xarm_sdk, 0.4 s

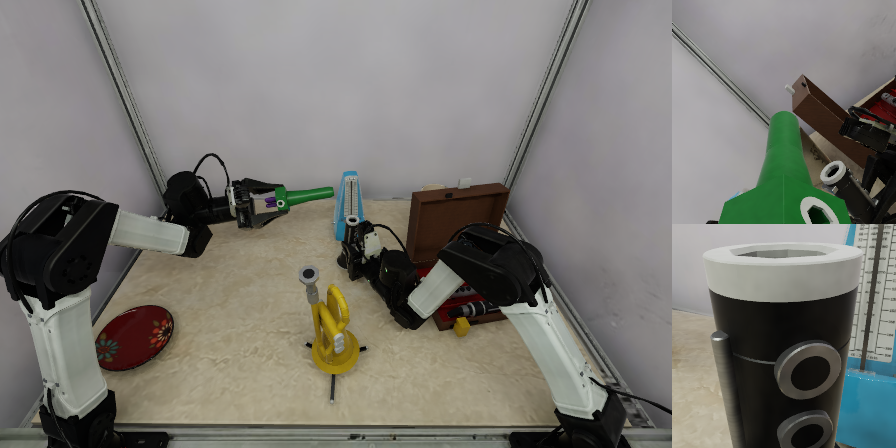R 446 -33 80, 87 50 3, 50 -87 -2, 33. L 403 128 250, 13 -99 11, -72 -17 -67, 50. Camera -170 7 659, 77 0 -64, 0 -100 0
right.set_servo_cartesian([446.4, -33.2, 80.3, -31.6, -88.2, -118.7])
right.set_gripper_position(294)
left.set_servo_cartesian([402.8, 128.2, 250.0, -81.0, -47.5, -178.9])
left.set_gripper_position(448)

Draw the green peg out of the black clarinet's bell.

right.set_servo_cartesian([446.3, -33.4, 77.1, -33.9, -88.8, -116.4])
right.set_gripper_position(521)
left.set_servo_cartesian([400.8, 128.3, 266.6, -80.2, -47.2, -180.0])
left.set_gripper_position(401)
